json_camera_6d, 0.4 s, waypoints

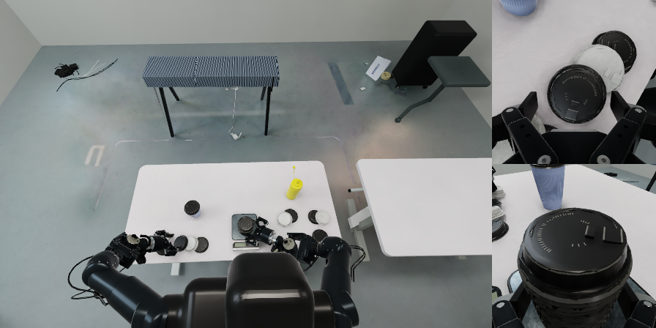R 0 334 1175, -79 -17 59, 49 -76 43, 84. L -360 407 1156, 53 22 82, 62 55 -56, 87. Camera 1252, 1 -49 -87
{"right": {"position": [0.000, 0.334, 1.175], "rotation": [-0.374, -0.630, -0.681, 0.489, -0.758, 0.432], "gripper": 0.084}, "left": {"position": [-0.360, 0.407, 1.156], "rotation": [0.572, -0.805, -0.156, 0.623, 0.550, -0.556], "gripper": 0.087}}

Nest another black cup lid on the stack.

{"right": {"position": [0.001, 0.335, 1.175], "rotation": [-0.373, -0.629, -0.682, 0.489, -0.758, 0.432], "gripper": 0.078}, "left": {"position": [-0.357, 0.407, 1.157], "rotation": [0.570, -0.806, -0.162, 0.620, 0.550, -0.560], "gripper": 0.087}}
